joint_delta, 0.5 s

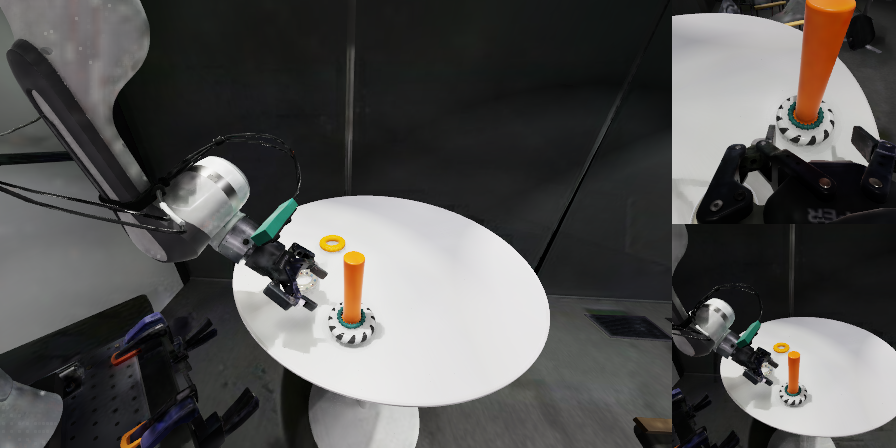R joints 3 14 -6 -147 -116 138 -17, 476 -141 89, 47 -65 -59, -81 -58 -1, 88. Camera 251 -420 454, 60 63 -49, 72 -70 -1

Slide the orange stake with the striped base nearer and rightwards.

R501495501493499489494499
